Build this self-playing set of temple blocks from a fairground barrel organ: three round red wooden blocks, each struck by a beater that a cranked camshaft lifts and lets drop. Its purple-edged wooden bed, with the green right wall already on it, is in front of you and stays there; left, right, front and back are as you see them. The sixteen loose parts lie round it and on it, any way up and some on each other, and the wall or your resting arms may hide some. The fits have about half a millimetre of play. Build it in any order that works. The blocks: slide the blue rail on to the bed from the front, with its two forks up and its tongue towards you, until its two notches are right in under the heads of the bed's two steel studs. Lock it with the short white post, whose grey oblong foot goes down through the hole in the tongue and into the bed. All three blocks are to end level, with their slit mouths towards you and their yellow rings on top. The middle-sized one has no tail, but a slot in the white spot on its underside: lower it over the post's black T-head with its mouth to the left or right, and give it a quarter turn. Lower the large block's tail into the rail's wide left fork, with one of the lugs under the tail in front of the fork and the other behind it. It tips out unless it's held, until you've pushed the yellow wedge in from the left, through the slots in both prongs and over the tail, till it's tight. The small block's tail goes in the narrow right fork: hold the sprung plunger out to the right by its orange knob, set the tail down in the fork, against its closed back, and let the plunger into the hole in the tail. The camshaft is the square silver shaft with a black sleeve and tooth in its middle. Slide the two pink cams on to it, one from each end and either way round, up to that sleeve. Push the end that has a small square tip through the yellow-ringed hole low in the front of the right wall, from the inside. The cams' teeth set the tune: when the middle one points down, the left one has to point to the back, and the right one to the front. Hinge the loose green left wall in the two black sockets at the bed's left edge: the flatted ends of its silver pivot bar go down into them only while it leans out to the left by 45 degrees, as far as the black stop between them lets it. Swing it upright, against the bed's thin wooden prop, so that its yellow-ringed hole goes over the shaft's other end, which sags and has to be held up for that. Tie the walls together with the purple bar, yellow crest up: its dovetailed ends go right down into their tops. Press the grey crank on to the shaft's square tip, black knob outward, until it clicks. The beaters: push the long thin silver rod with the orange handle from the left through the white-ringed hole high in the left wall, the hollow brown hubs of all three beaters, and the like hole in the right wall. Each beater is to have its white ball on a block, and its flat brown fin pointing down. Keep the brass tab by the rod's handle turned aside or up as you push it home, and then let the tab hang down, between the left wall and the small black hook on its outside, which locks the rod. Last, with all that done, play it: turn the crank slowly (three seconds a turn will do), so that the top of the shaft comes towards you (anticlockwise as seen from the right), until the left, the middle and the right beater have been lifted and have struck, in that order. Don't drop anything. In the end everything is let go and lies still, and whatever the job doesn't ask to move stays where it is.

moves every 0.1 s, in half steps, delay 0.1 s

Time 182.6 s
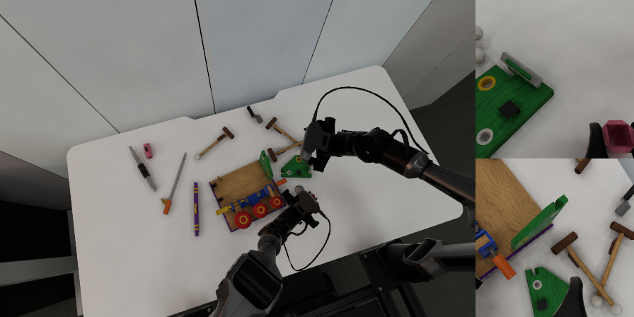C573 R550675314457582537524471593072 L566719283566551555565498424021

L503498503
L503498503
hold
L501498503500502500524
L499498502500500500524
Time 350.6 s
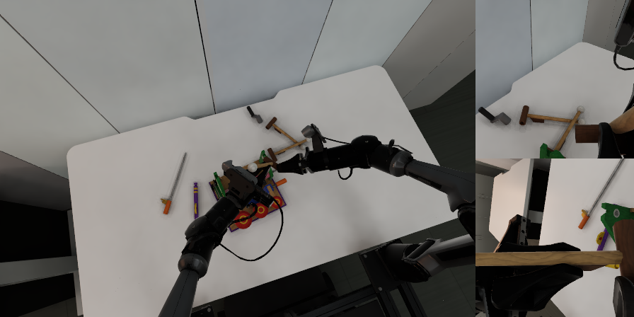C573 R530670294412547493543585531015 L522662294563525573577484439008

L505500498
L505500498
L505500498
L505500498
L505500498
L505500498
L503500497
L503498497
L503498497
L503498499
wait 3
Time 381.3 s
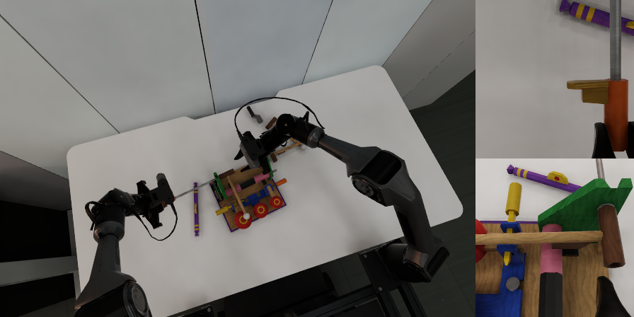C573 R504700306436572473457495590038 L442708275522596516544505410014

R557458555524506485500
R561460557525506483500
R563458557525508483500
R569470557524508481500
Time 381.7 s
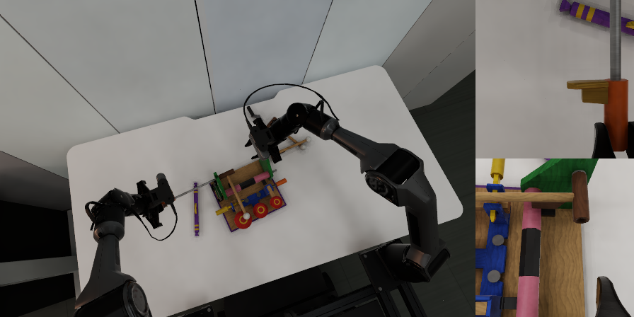C573 R513694315442580485457486589038 L442708275522596516544505410014

R573482559520510479500
R571492554518510479500
R568516542512510477494
R567534533506508475494
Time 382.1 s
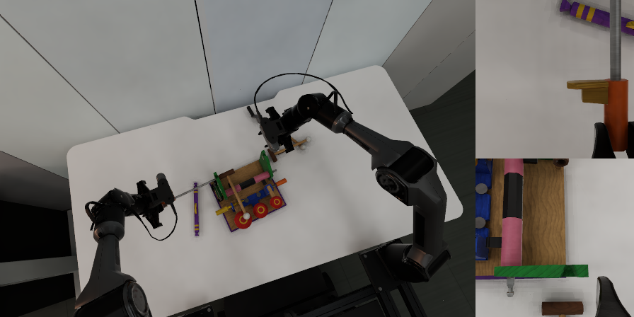C573 R524693324451587496459482589037 L442708275522596516544505410015

R563544526504506476500
R558560516498506476500
R556576504493504477500
R549582498491504478500
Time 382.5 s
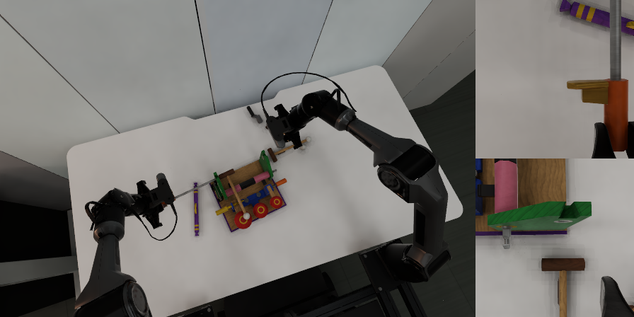C573 R533699329463593499459484590033 L442708275522596516544505410015

R537562496491504482500
R532550494493504485500
R530542493494502487500
R528540493495502490500
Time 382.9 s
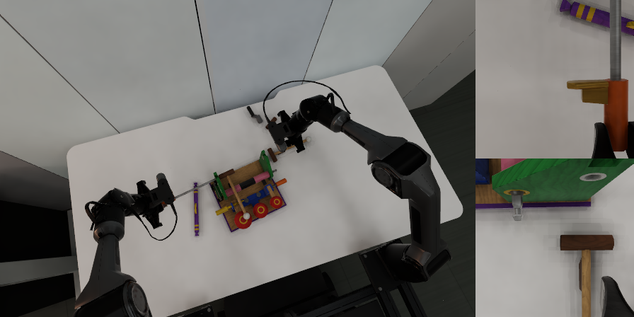C573 R539708328472596496459492591033 L442708275522596516544505410015

R525538494494502492500
R521534494494502492500
R518528498496502492500
R516524497498502493500
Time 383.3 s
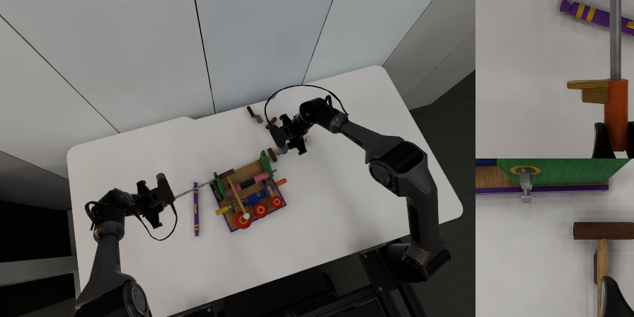C573 R542713327476597493458496591033 L442708275522596516544505410015

R516520497498502495500
R516520497498502495500
R516522495496502494500
R512518496
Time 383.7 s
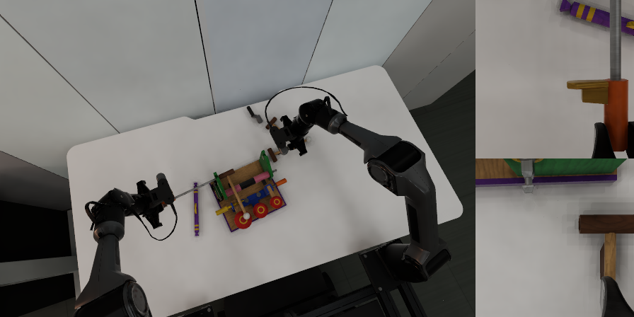C573 R543715327478597492458498591033 L442708275522596516544505410015

R510514495
R508508496
R507506498
R507506498
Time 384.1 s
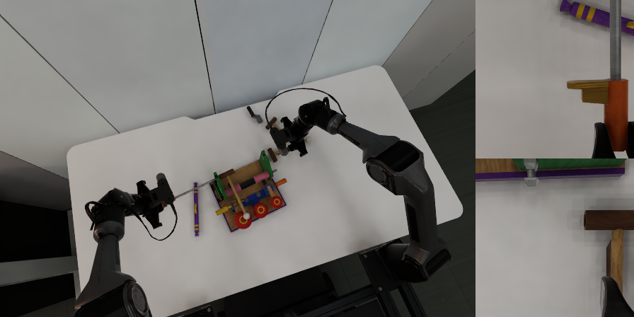C573 R544717327480598491458499591033 L442708275522596516544505410015

R507504498
R505504498
R503504499
hold
hold
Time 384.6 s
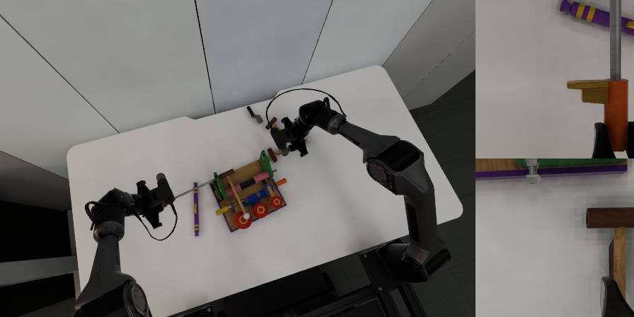C573 R545717326480598491459500591033 L442708275522596516544505410014

hold
R500508500
R498514499
R498514499
R497514501
R495516502
R495516502
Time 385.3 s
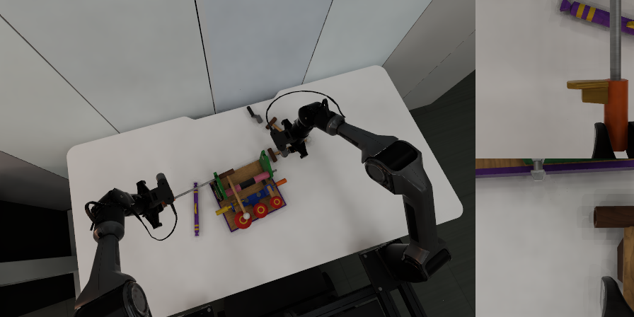C573 R545720326481598490459502591033 L442708275522596516544505410014

R493516502503500503500
R493516502
R491514501
R489514501
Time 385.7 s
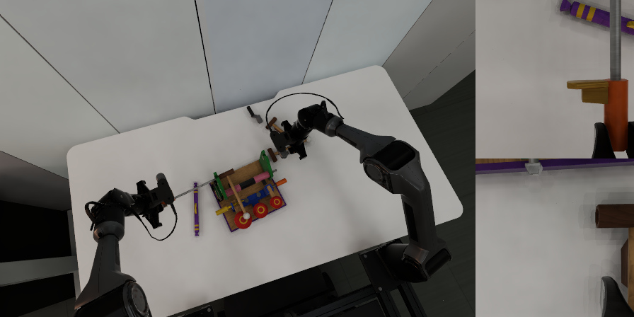C573 R545723326481598490460501591033 L442708275522596516544505410014

R489516501
R489514501
R489514501
R487514502
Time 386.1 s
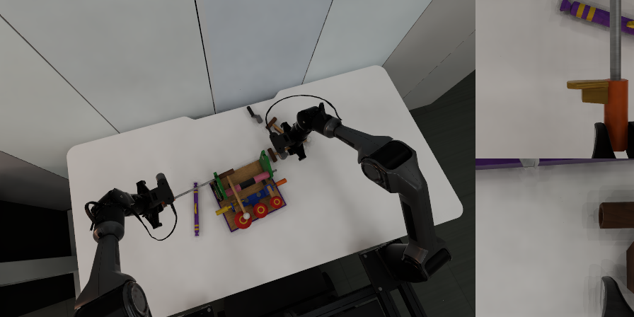C573 R545725326481598490460501592033 L442708275522596516544505410014

R487514502
R487508502
R486500504
R486496504
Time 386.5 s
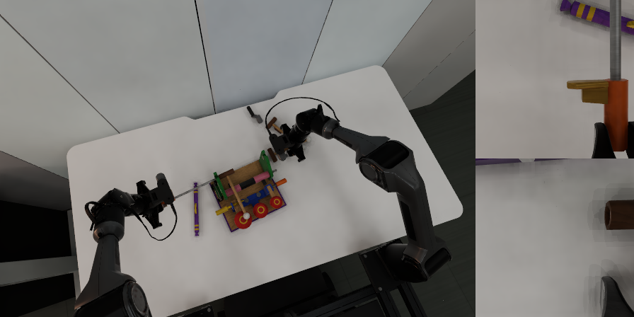C573 R545728325482598490460502592033 L442708275522596516544505410014

R486494504
R486494504
R486494504
R489494502
R490496503
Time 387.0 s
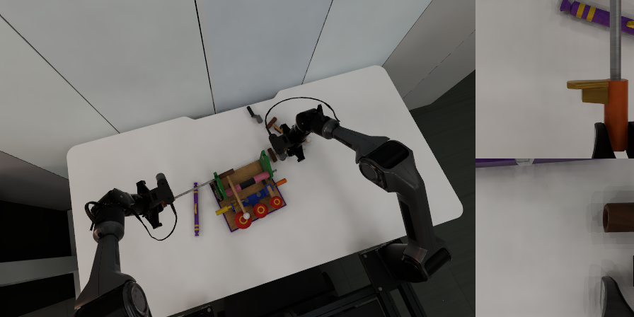C573 R545728325481598490460501592033 L442708275522596516544505410014

R495496502
R497496503
hold
R500500500500500500468
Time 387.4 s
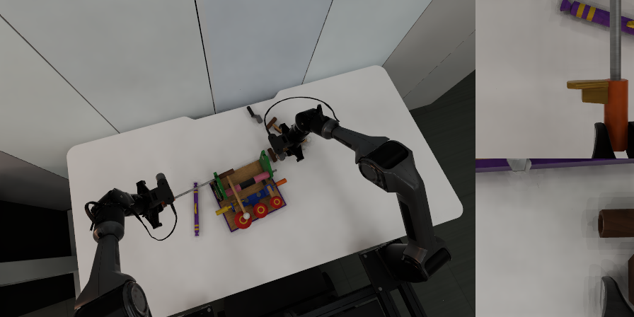C573 R544728326480598491460500592033 L442708275522596516544505410014

R500500500500500500468
R500500500500500500483
R501500498500500500493
R500500500500500500493
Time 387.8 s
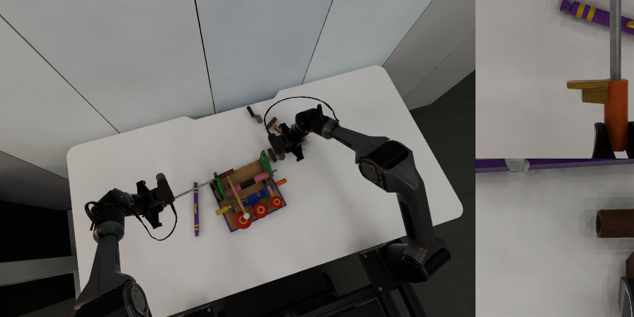C573 R544728326480598491460500592009 L442708275522596516544505410014

R500500500500500500493
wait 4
R501488498
R501476498
R499448504504500501493
R495424509505500504493
R492396516512500508493
R492378523518502510493
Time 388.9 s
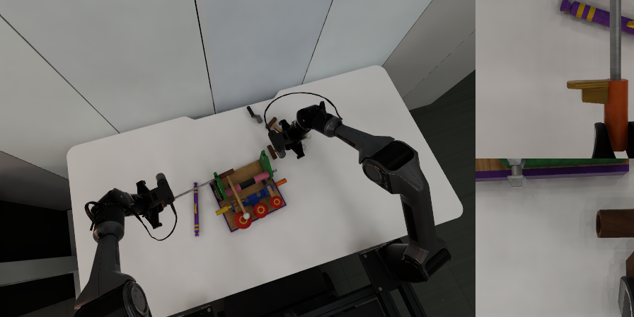C573 R543721327477597494459496591009 L442708275522596516544505410014

R488362528523502514493
R492358525525504515493
R491360514523508514493
R491362508521512513493
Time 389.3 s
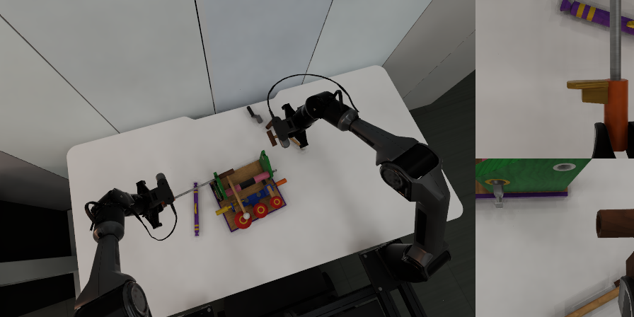C573 R539699333469595507462480590009 L442708275522596516544505410014

R484380492514524513493
R479398482509534511493
R474426472501542511493
R471446467494546511493
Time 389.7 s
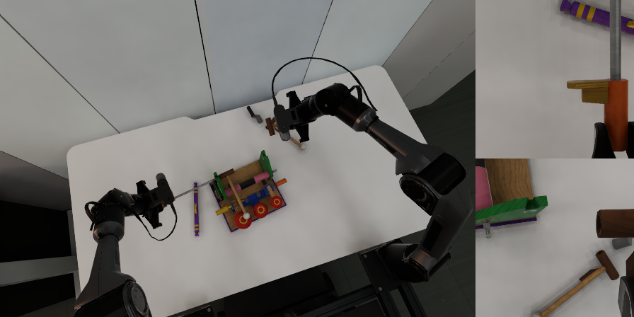C573 R535680332463591519475471592009 L442708275522596516544505410014

R471466467492548510493
R469478466490550509493
R469488466490550509493
R470494464489550509493
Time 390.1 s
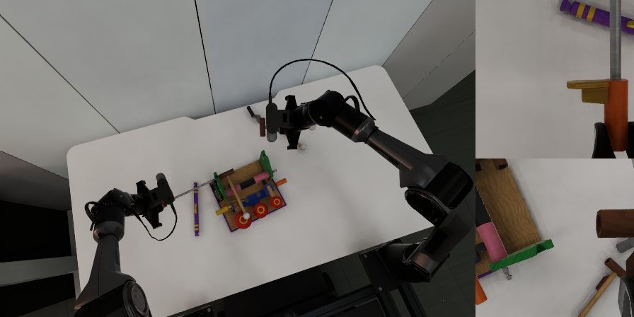C573 R529675326465591523501475597009 L442708275522596516544505410014

R470498464488550511493
R470502464488550511493
R470504464490550511493
R472506463490548511493
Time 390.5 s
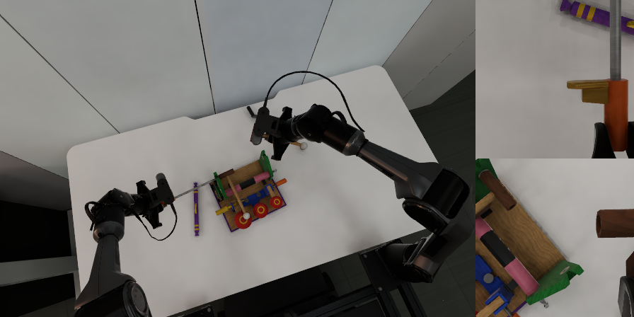C573 R524676319468591525528484595009 L442708275522596516544505410014

R472508463490548511493
R473508461490548511493
R472510459490550511493
R472514457490548511493
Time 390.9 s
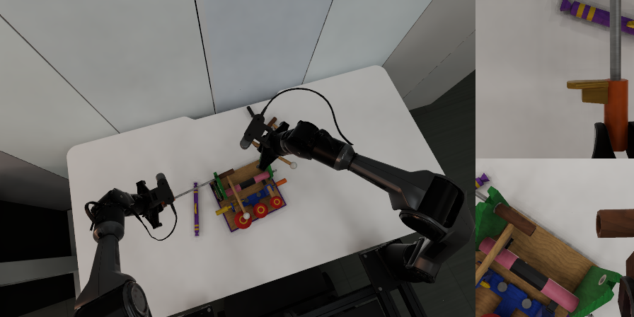C573 R518679311471592527552492585009 L442708275522596516544505410014

R474520457490548511493
R475524456488548511493
R476534454488548511493
R478544452489548509493
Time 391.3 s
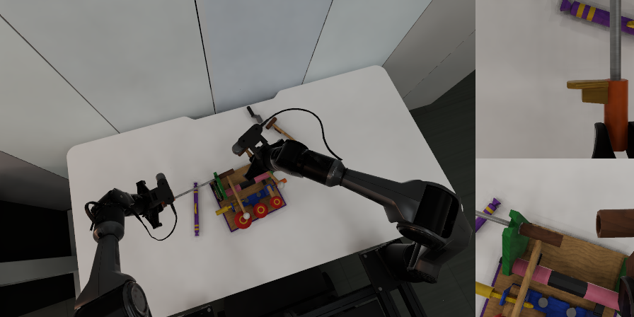C573 R513681303473592529573501568009 L442708275522596516544505410014

R484562454489544502493
R490570461490538499493
R497564472492528497493
R503558484496516494493
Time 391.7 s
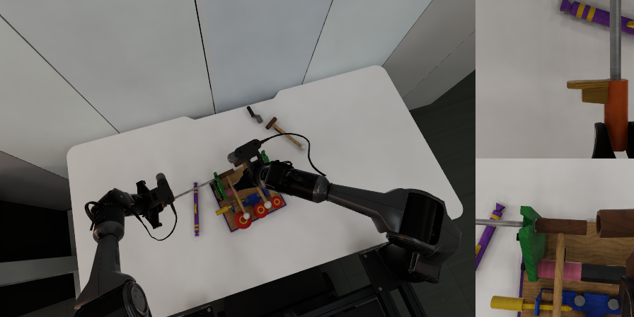C573 R511690295478593528587506548009 L442708275522596516544505410014

R506550494496508492493
R509546499499504491493
R511540499499502491493
R509534499500502494493
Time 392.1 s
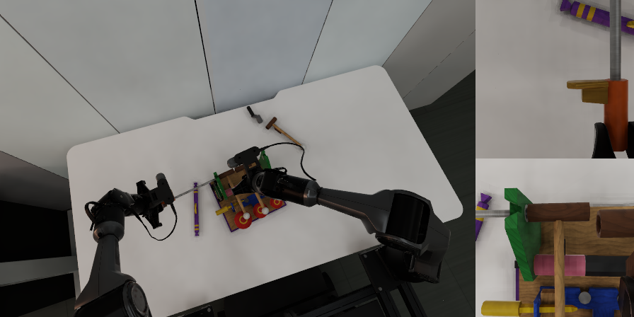C573 R511698292483595526590504544009 L442708275522596516544505410014

R508528501500502494493
R508526501500500494493
R508524501500500494493
R506522500
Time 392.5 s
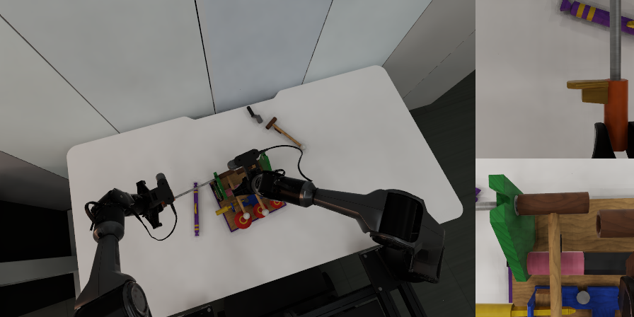C573 R512702292485596525590503543009 L442708275522596516544505410014

R506522502500500494493
R506516502
R505510504
R503504503
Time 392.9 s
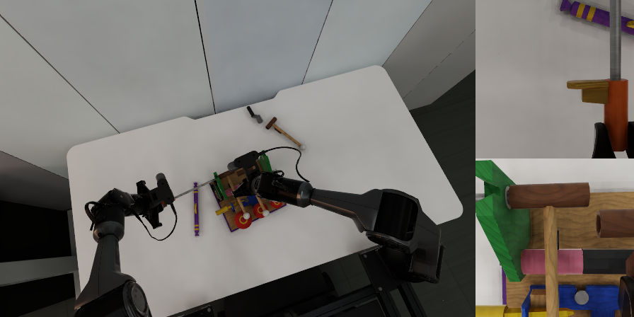C573 R513705291487596525590501543009 L442708275522596516544505410014

R502502505
R502502505
R503502503
hold
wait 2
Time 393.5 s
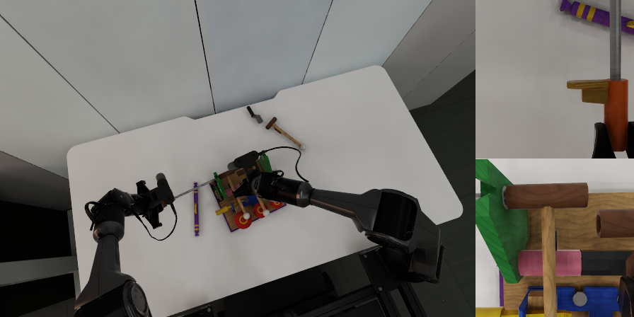C573 R513705292488596525590500543009 L442708275522596516544505410014

hold
R499502502
R499502504
R496504505
R496506507
